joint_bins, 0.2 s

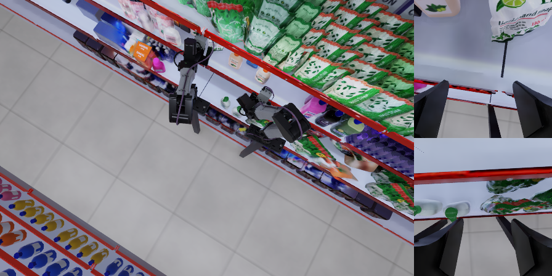R joints 66 77 14 -12 42 66, 152 -114 294, 69 -11 -72, -12 -99 4, 64. L joints 23 44 16 -8 13 13, 242 298 396, 81 10 -58, 9 -100 -5, 86. Camera -335 -48 1588, 15 8 -99, 46 -89 0

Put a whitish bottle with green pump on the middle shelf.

154 183 137 144 149 162 189 186 154 151 116 162 159 255
